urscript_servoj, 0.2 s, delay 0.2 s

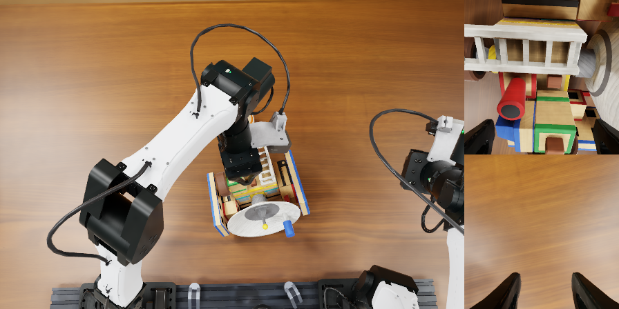R joints -19 57 55 -57 -2 -5, 236 -322 195, 48 -12 -87, -25 -97 0, 38. L joints -35 115 100 -83 16 42, 255 7 138, -27 -15 -95, -94 -19 30, 70. Camera 33 30 903, 31 0 -95, -2 -100 0
servoj([-0.3400, 1.0004, 0.9549, -0.9945, -0.0306, -0.0853]) # right
rq_move(153) # right
servoj([-0.6112, 2.0068, 1.7503, -1.4472, 0.2749, 0.7342]) # left
rq_move(70) # left

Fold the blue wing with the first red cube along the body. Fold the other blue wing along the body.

rq_move(151) # right
servoj([-0.5977, 1.8924, 1.7276, -1.4925, 0.2628, 0.3965]) # left
rq_move(116) # left
